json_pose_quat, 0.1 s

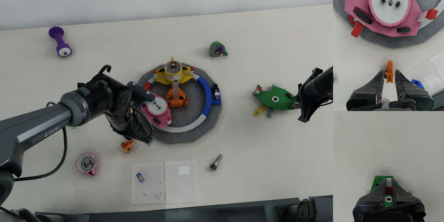R 318 -379 40, 11 7 -99, -89 46 -7, 10. L 241 113 76, 2 -1 -100, -65 -76 0, 23. Camera 2 0 695, 43 2 -90, -4 -100 -4
{"right": {"position": [0.318, -0.379, 0.040], "rotation": [0.069, -0.520, 0.851, 0.002], "gripper": 0.010}, "left": {"position": [0.241, 0.113, 0.076], "rotation": [0.001, 0.938, -0.347, 0.009], "gripper": 0.023}}

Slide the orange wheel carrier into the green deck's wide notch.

{"right": {"gripper": 0.000}, "left": {"position": [0.238, 0.113, 0.072], "rotation": [-0.001, 0.937, -0.349, 0.003], "gripper": 0.024}}
